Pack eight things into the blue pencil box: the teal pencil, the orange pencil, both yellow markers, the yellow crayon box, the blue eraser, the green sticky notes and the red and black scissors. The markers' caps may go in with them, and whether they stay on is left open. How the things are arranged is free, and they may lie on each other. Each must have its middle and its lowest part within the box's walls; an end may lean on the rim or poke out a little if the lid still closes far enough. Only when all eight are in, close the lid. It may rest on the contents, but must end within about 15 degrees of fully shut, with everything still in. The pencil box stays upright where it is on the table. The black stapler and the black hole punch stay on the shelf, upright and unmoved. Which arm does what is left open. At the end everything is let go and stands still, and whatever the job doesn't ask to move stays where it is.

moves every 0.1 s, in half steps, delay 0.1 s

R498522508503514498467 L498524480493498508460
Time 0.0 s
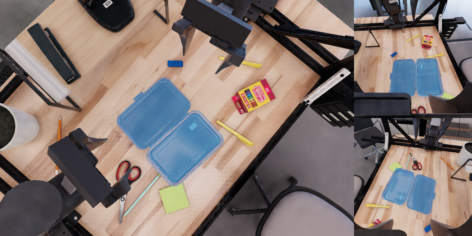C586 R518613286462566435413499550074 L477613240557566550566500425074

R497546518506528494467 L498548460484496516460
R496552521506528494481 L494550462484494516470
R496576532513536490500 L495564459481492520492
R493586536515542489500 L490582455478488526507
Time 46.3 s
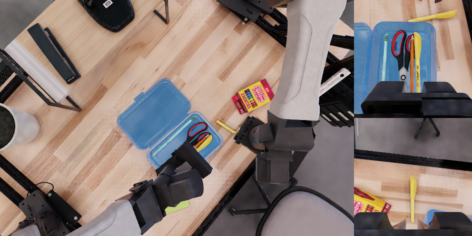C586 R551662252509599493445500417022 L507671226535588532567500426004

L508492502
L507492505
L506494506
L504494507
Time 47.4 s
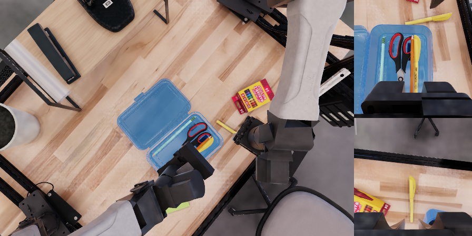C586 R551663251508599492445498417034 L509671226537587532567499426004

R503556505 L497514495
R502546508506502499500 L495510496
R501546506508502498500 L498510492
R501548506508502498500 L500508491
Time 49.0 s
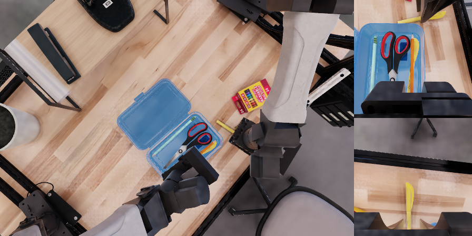C586 R551673250508599490445496417031 L511672223537587531566499425004

R501530511508502498500
R500514504
R501502502
hold
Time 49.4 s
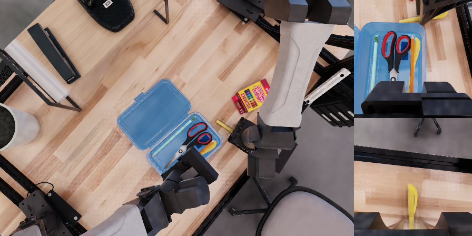C586 R551677252509599493445499417031 L511672223537587532567499426004

hold
L500500500500500500514
L500500500500500500514
L500500500500500500512
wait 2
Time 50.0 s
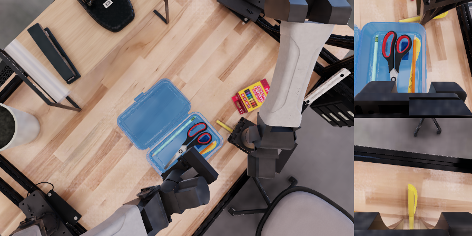C586 R551677252509599493445499417031 L511672223536587532567499426017

hold
hold
L500454500
L499408498
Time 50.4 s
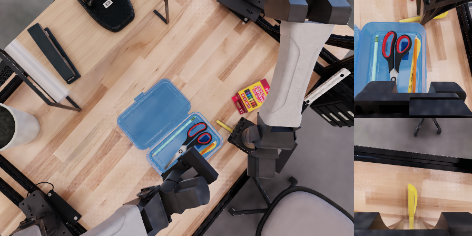C586 R551677252508599493445499417031 L509672222534589531567501426017

L503388489496506500500
L509376479494514497500
L507398459487522501500
L497426442482530508500
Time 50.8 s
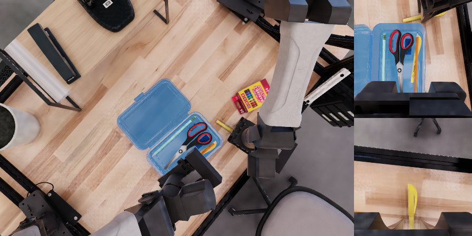C586 R551677252508599493444499417031 L507658220526593526565503424017

L491460432478536515500
L490482430478538517500
L490510434480536521500
L488530442481532523500
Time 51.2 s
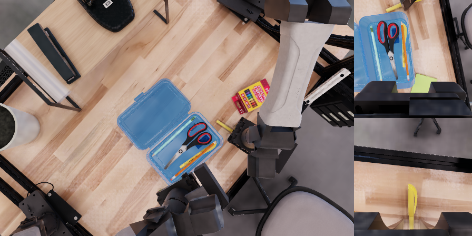C586 R551677252508599493444499417031 L504653209518598513552502415017

L487534452483528519500
L490526462487524514500
L494518469490520510500
L497514474491516508500
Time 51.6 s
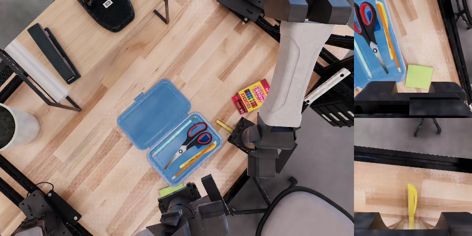C586 R551677252508599493444499417031 L501659203507600505542502409017

L496512477492514507500
L496510481492512507500
L496510481494512506500
L499512482493512504500
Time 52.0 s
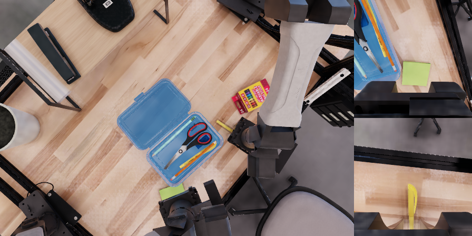C586 R551677252508599493444499417031 L500661200503600503538502407017

L496512481494512506500
L497508486493510504500
L499504489494506501500
L500500493495506499500
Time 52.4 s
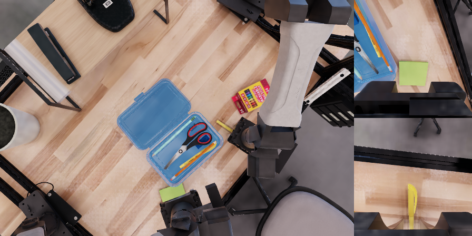C586 R551677252508599493444499417031 L500662199501600502535501406017

L501498495496504500500
L500500496496504500500
L501500495
L500500496
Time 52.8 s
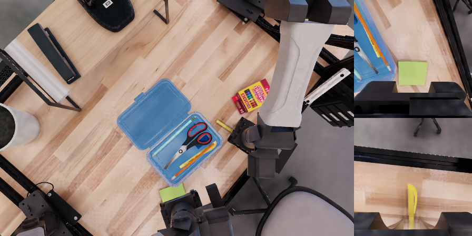C586 R551677252508599493444499417031 L500662198500600501534501406017

hold
hold
hold
hold
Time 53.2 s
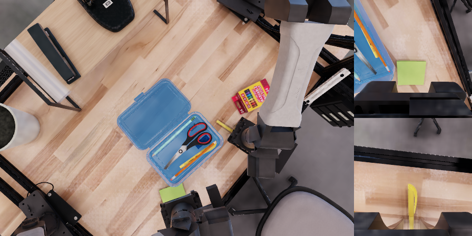C586 R551677252508599493444499417031 L500662198501600499533499406017

R502502499500498500468 L500500500500500500530
R500502500500500500468 L500500500500500500530
R497500495499498503483 L498500501500500500516
R495500496499498503493
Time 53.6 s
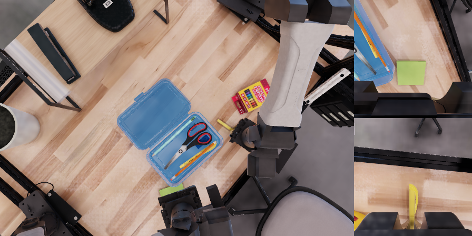C586 R551677252510599494444500417007 L500662198501600499533499406047

R495500496499498503493
R495500496499498503493
R497500495
R495470496499506503493 L512510500
R495440496498514501493 L525518500
R495422491497518502493 L532524500
R493400479489526501493 L525530500
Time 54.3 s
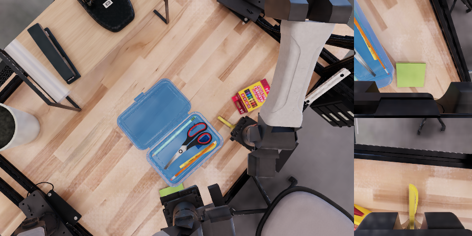C586 R552674255510600499441505419007 L502664198499600499533499405047

R491384475486532503493 L518536499
R491400475486526503493 L515526498
R481414474483532503493 L505532497
R470424480483536503493 L500542496
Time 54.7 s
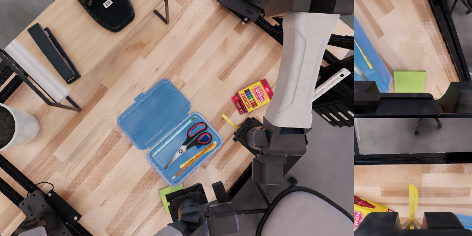C586 R552666253510599498433505426007 L505668199501600500533499405047

R460432482486544503493 L497548495
R454436485486550503493 L487550494500500507500
R453446483486552503493 L486540492500500507500
R454456487489552504493 L489530493
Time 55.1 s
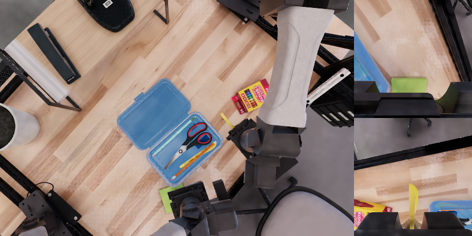C586 R547663253509599495419504442007 L506674199502600500532499405047

R454458485489552504493 L490522494
R453462486489552504493 L490518494
R451470487490552506493 L490516490
R450474489492552507493 L493516483
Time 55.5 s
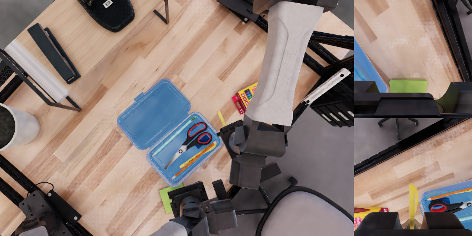C586 R541661253508599491407504463007 L506674199502600500532499405047

R450476485491552508493 L494516478
R449478483492552507493 L496516472
R450482485492552507493 L498514471
R449482488492552507493 L498514471
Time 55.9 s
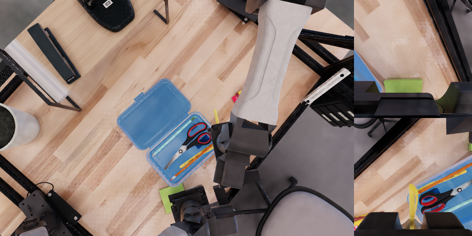C586 R535661253505599489401503486007 L506675195501600499530499405047

R450482489492552507493 L500512472
R448480486492554507493 L502512471
R447480484492554507493 L502510471
R446480487492554507493 L504508470
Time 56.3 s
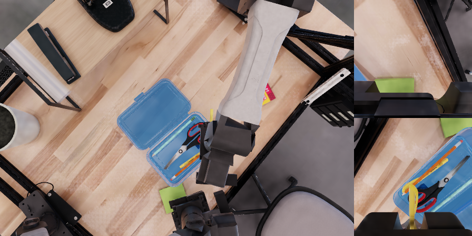C586 R529661252502599487401503510007 L506676191500600499530499405047

R448482490495552507493 L506506474
R448482490495552507493 L506506478
R449482492495552507493 L506506487
R449482495495554507493 L507504492
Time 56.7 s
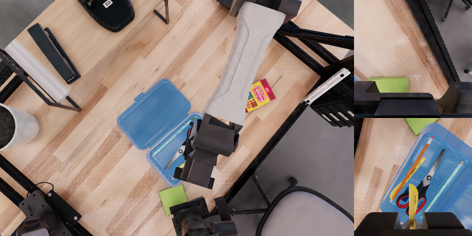C586 R523662252498599487406502533007 L507676187500600499530499405047

R447480496495554507493 L506502494
R446480494495554507493 L507502496
R449486495495552507493 L507496496
R449490495497552506493 L507492496
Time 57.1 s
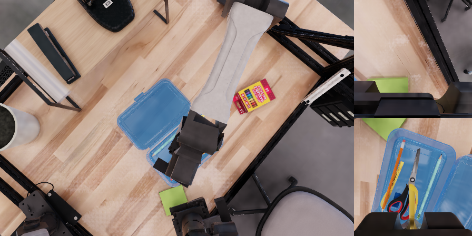C586 R517662252494599488417502555007 L507676187500600499531499405047

R456504495497544506493 L502470499499498498500
R462512494497536506493 L498454501498498497500
R471508494495526507493 L503456501497498495500
R480516498499518505493 L503450505493498488500
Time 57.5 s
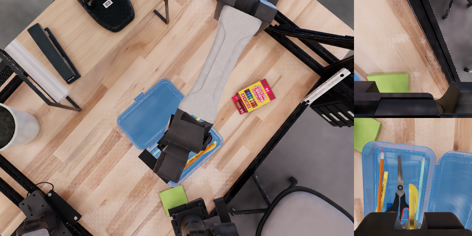C586 R513664251491599487427502569007 L505674187496600498531500405047

R486522503501512506493 L502444508491498484500
R485524506503508505493 L496440509489498485500
R487522510503506505493 L486448512490498490500
R488518507502506503493 L479462512492500493500
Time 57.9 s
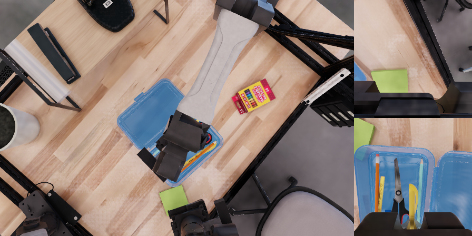C586 R513669250490599487429502571007 L506668187502600494532494406047

R488514507502506503493 L477470508493502495500
R487510505500506504493 L479470507493502495500
R487512505500506504493 L482468508493500495500
R488512507502506503493 L482466508493500492500
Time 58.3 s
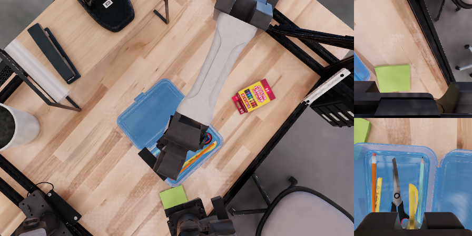C586 R513672250491599487429502571007 L504666188502600490532490406047

R487504505502506503493 L483470507494500494500
R487500505500506504493 L487476505497500495500
R486498503500506504493 L490480506
R487496505500506504493 L490482506
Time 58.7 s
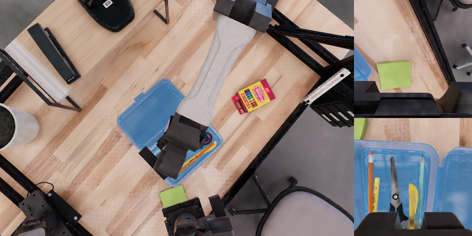C586 R513673251491599488430502571007 L503665188502599488532488406047

R486494503500504504493 L490482506
R487494505500504504493 L490482506
R486494503500504504493 L494484506
R490494503 L498490504
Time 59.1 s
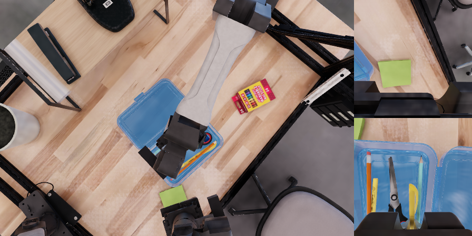C586 R512673251490599488430501572007 L502663188504599488532488406047

R494494501
R497492499
R499494498
R501492497
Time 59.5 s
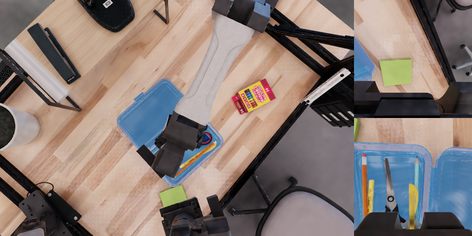C586 R511673252489599489431500572007 L502662189504599488532487406047

R501492497
R501494497
R501494497
R501494497
R501494497
R501494497
R501494497
R501494497498500501514
R501494497498500501514
R501494497498500501513
R500494500
R500494500
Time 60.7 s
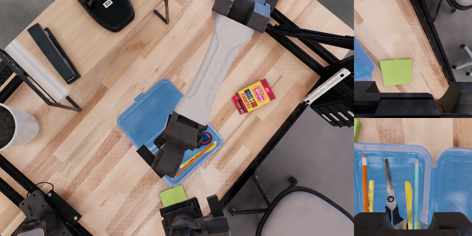C586 R511673251489599489431500572021 L502662189504599488532487406047

R500494500
R499492498
R499470498 L523504519505498501500
R500450500 L545508539509496504500
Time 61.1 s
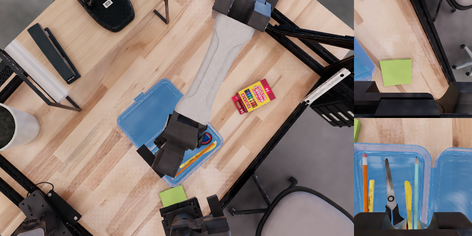C586 R511673252488599488431500572021 L501662189504599488532488406047

R499448498 L554512543510496501500
R494434485495500503500 L565524553515498503500
R496426484495500503500 L563526558517498506500
R496438484493500504500 L559524551516498504500
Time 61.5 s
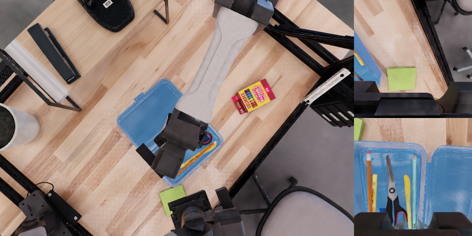C586 R512664253490599491431499573021 L510662195502600492535492407047

R504448491495502503500 L548524544514498501500
R515452503 L537524536513498502500
R530444508500506504500 L529536527511500503500
R542436508497506506500 L520550519508500502500
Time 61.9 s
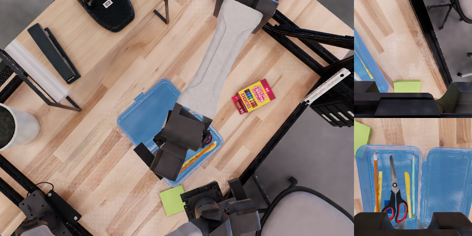C586 R513658254489599492433499574021 L516664200502600497536496407047

R560446516500508507500 L510562513505502504500
R571468528505510504500 L508568509
R573498535509512504500 L495572507502500508500
R570512534509514504500 L490572506503500510500
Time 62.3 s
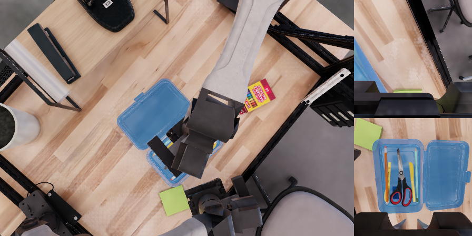C586 R523649258485598491435497576021 L518669201505600498536496407047

R569514532509514504500 L489558504503500510500
R568510530506516503500 L491546505502500508500
R569506528505516504500 L493536504504500507500
R568506530506516503500 L493534504504500507500
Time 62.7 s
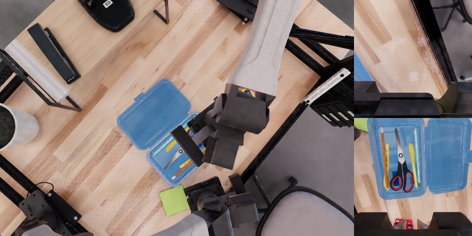C586 R535650264483599497440492579021 L517673201503600498536497407047

R570508529507514505500 L483534498502500508500
R570510529507514505500 L475532493504500507500
R571510531507516505500 L470528487503500505500
R569512532506516503500 L474512483
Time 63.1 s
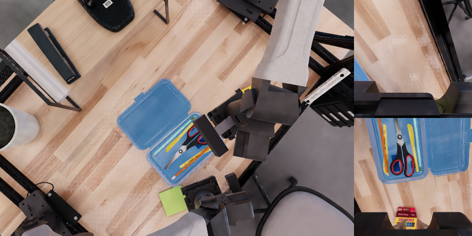C586 R547650269481598501444489582021 L514677201500600498536498407047

R567514533506516503500 L474502478
R568518535509516504500 L473502476
R567524533509516504500 L472502472
R568528535509516504500 L476502470
